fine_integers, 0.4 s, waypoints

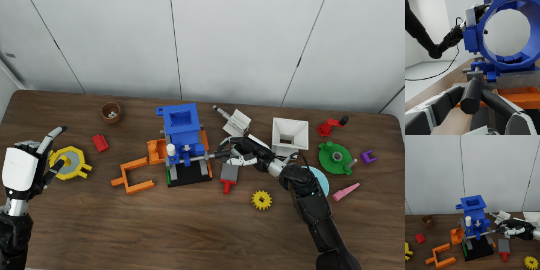R 468 -78 134, -38 93 0, 92 37 -15, 19, tips -2 136 179, -6 172 175, -16 123 108, -30 128 112, -51 130 118. L 405 319 247, 66 -47 -59, 54 -26 80, 92, tips 55 103 169, 52 219 160, 39 129 100, 54 131 101, 76 130 103. Camera 102 -56 1005, 44 4 -90, 8 -100 0
46843,-7779,13371,-10114,-12836,-8069,1932,-174,13569,17939,-578,17250,17540,-1622,12284,10844,-2980,12832,11210,-5100,12989,11810,40471,31860,24683,19381,11288,4671,9245,5539,10308,16939,5192,21864,15956,3942,12857,10032,5426,13080,10128,7601,13022,10297

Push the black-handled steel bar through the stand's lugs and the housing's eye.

46486,-7588,13424,-10200,-12751,-8181,0,-176,13565,17941,-578,17251,17540,-1623,12285,10836,-2980,12832,11210,-5100,12989,11810,40468,31853,24692,19380,11273,4662,9588,5528,10381,16948,5181,21814,15976,3942,12856,10032,5426,13080,10128,7601,13022,10297
